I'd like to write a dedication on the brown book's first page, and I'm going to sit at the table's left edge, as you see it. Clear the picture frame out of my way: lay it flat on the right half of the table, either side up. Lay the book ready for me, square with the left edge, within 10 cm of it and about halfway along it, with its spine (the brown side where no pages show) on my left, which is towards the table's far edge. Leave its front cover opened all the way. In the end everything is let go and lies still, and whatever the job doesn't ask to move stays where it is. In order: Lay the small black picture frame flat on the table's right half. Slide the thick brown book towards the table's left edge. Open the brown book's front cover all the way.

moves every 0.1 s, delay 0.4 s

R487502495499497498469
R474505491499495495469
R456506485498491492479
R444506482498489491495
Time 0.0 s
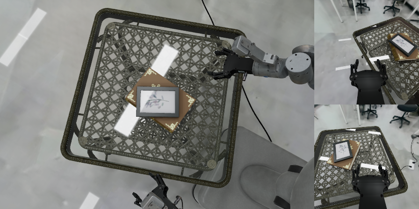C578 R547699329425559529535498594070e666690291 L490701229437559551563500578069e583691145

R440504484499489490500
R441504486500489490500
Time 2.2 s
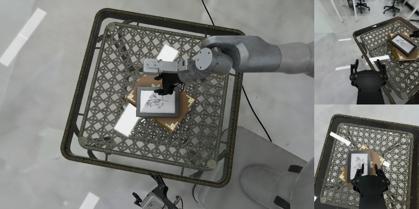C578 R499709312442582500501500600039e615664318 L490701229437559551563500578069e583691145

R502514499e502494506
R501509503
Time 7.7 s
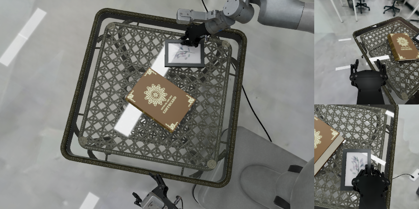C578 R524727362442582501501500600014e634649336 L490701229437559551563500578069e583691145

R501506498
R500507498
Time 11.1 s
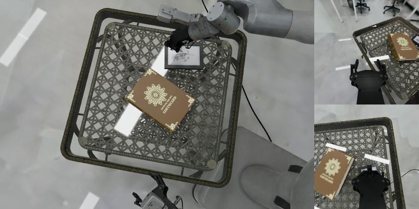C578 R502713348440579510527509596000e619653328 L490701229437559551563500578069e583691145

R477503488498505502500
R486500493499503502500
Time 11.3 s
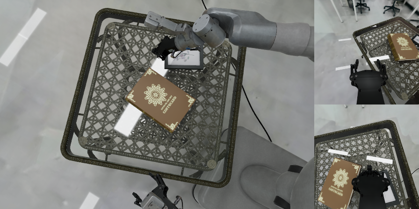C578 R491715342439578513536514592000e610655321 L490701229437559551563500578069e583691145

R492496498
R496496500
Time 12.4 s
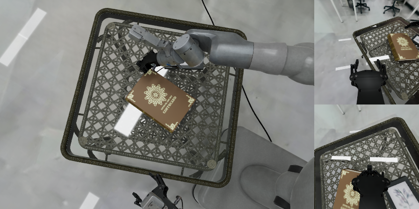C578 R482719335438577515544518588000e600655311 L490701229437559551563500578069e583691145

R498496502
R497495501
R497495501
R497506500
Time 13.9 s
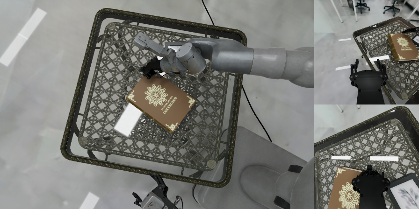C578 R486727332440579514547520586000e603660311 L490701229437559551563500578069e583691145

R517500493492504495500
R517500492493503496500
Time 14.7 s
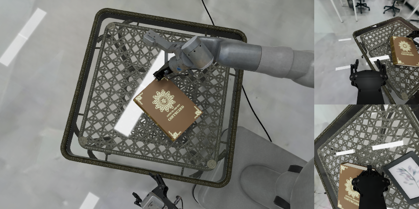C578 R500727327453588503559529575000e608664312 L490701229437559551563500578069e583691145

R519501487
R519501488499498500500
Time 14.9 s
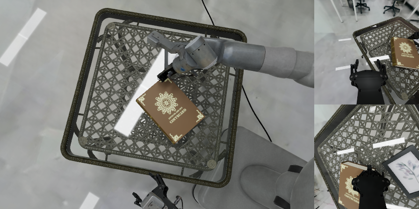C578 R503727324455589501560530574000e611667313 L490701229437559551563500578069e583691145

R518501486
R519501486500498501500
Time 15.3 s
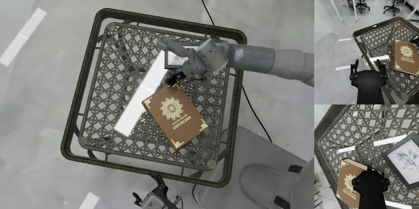C578 R511727320455589498559531574000e619672314 L490701229437559551563500578069e583691145

R511500491
R508500492
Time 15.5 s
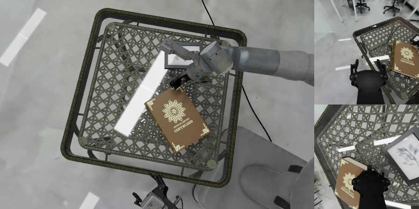C578 R515727317455589497558532575000e624674314 L490701229437559551563500578069e583691145

R508500491500500501500
R508499490
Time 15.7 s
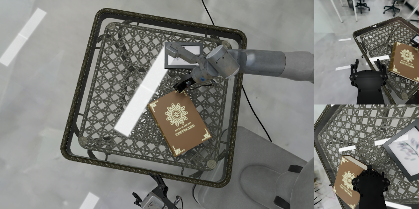C578 R518727314453588496557533576000e627675315 L490701229437559551563500578069e583691145

R507499492499499502500
R505499494
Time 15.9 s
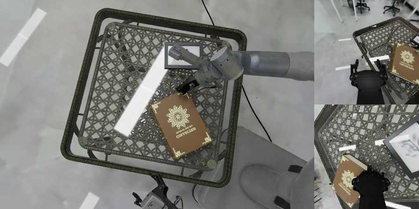C578 R520727313454588496556533576000e630675316 L490701229437559551563500578069e583691145

R504499495
R503498495
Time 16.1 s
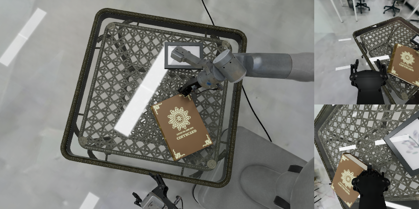C578 R522728311453588496556533576000e632676316 L490701229437559551563500578069e583691145

R500498500
R498498504
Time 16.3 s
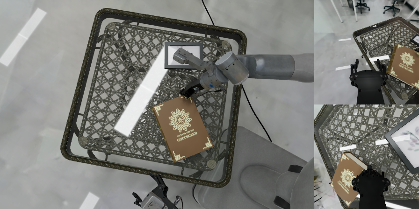C578 R523728310452588495555534576000e634677316 L490701229437559551563500578069e583691145

R497498505
R497497504
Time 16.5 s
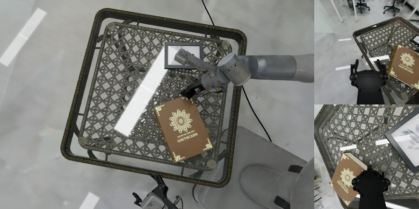C578 R524728309452588495555534576000e634677316 L490701229437559551563500578069e583691145

R498496503
R498496503
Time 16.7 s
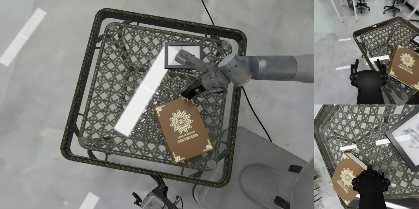C578 R524728309452588495555535576000e635677316 L490701229437559551563500578069e583691145

R498497503
R498497502
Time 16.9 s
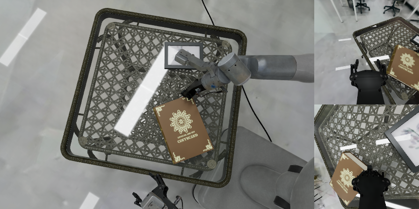C578 R524728309452588495555535576000e634677316 L490701229437559551563500578069e583691145

R498496502
R498497503
R498497503
R498496502
R498497503
R498497503
R498497502
R498497503
R496492508
R494487513
R498470507502495503540
R504456498503489505540
R513462481505483508540
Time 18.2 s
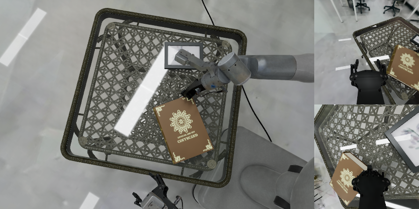C578 R524728309452588494555535576000e634676316 L490701229437559551563500578069e583691145

R522475469507479510522
R530489459507476508509e535488517
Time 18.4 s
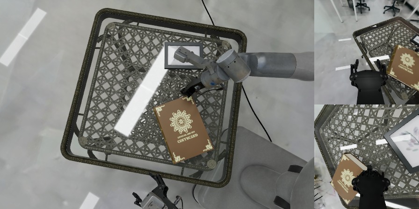C578 R524724311452587493552535578007e634675318 L490701229437559551563500578069e583691145

R531495457507476507500e532483518
R531498459508477508500
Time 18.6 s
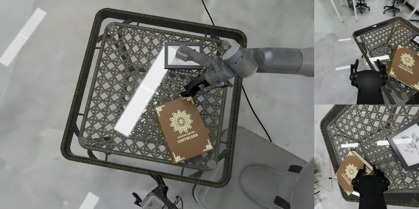C578 R526715307448585490540535585040e638674320 L490701229437559551563500578069e583691145

R531500458507476508500
R530505459506477507500
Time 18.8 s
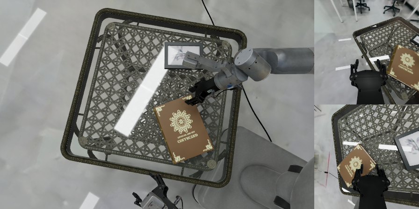C578 R532712298445582484522533592048e644672323 L490701229437559551563500578069e583691145

R527507463505480507500
R522508470504484505500e511484510
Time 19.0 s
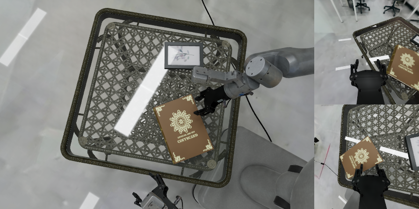C578 R538712290443579479505528596049e650669326 L490701229437559551563500578069e583691145

R517508477504487504500e506486509
R508504488503491504500
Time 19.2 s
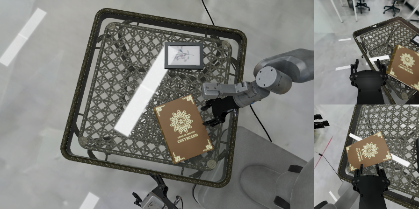C578 R544713281443577473486524596049e655667327 L490701229437559551563500578069e583691145

R505501493501495502500
hold
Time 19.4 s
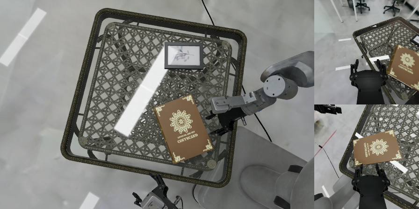C578 R549715274444576467474521594049e658664329 L490701229437559551563500578069e583691145

R498497500
R497497501
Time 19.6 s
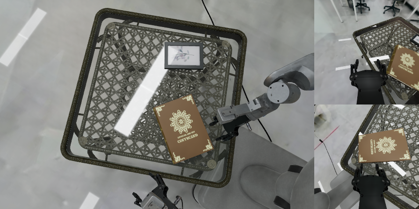C578 R552716270444575465466518592049e658662330 L490701229437559551563500578069e583691145

R497497501
R497497501
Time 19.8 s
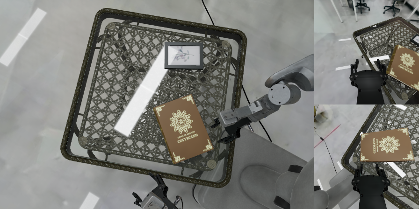C578 R552717270445575464465518592049e659662330 L490701229437559551563500578069e583691145

R497497501
R498498500
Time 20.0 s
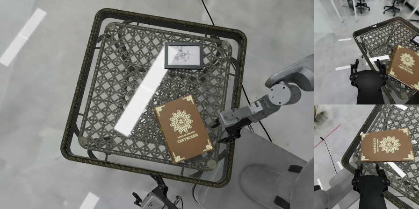C578 R552717270444575464465518592049e659662331 L490701229437559551563500578069e583691145

hold
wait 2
R498512500
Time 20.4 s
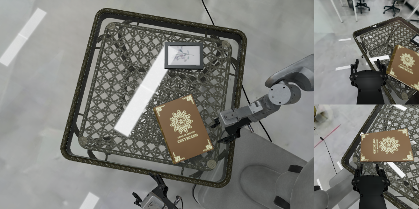C578 R552716270444575464465517592049e658662331 L490701229437559551563500578069e583691145

R496525500
R498530498
R498526497
R494516496
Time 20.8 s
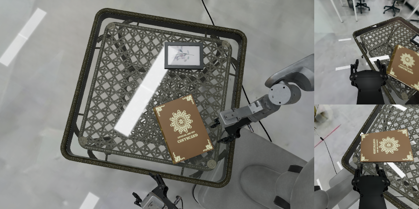C578 R551717270443574465465517592049e658662330 L490701229437559551563500578069e583691145

R490509495
R487503493501503500500
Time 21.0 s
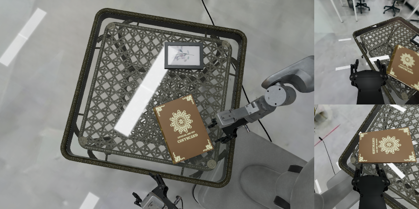C578 R550723270443575465465517592049e657664329 L490701229437559551563500578069e583691145

R488501492502505499500
R488500489501506499500
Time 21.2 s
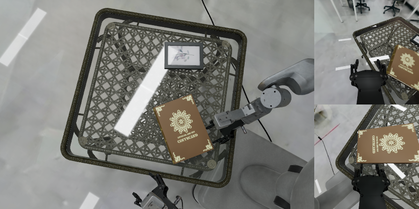C578 R549727269444575465465517592049e656665328 L490701229437559551563500578069e583691145

R486499490501506499500
R486499490500506499500
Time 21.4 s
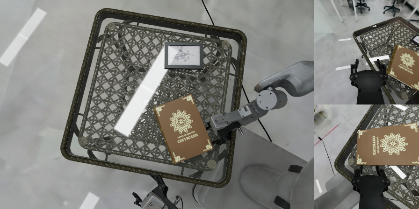C578 R547728269443575466467516593049e654667327 L490701229437559551563500578069e583691145

R486499490500507500500
R486500491500507500500
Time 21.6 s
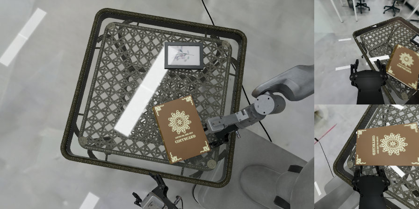C578 R544728267442576470471515594049e651670325 L490701229437559551563500578069e583691145

R486500491499506499500
R486500492499506499500
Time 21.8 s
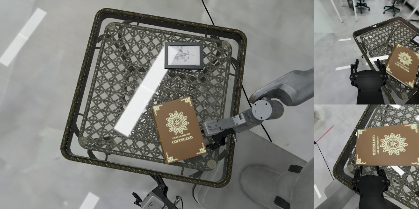C578 R541728265442577473475515596049e649674322 L490701229437559551563500578069e583691145

R486500492499507499500
R486500492499507499500
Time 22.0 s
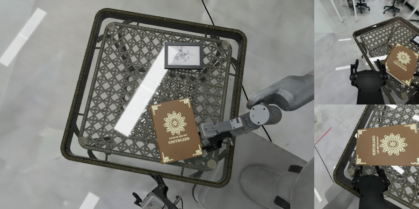C578 R539728263440577477480514597049e646677318 L490701229437559551563500578069e583691145

R485500493499507500500
R485501493499507500500
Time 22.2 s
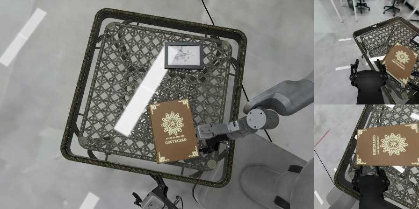C578 R536728262440577479484514598049e644679315 L490701229437559551563500578069e583691145

R485501494498507500500
R485500494498507500500
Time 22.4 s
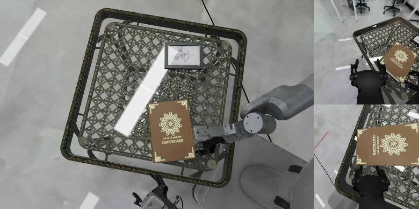C578 R533728260439578482490515598049e641681312 L490701229437559551563500578069e583691145

R485500495498507500500
R484500495498507500500
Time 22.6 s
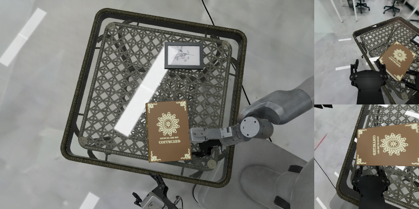C578 R530728259439577485494515599049e639683308 L490701229437559551563500578069e583691145

R484500496498507500500
R485500497498507501500
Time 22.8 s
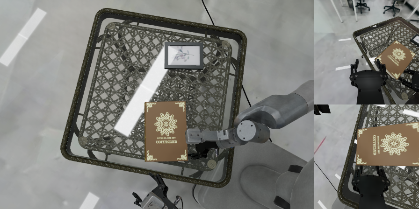C578 R527728258438577487499516599049e637685305 L490701229437559551563500578069e583691145

R486500498499506501500
R490501499499505500500
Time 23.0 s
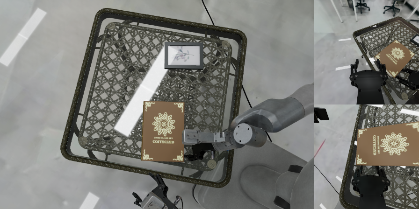C578 R524728257437577489504517598049e634686301 L490701229437559551563500578069e583691145

R491500500499504500500
R492500501499504501500
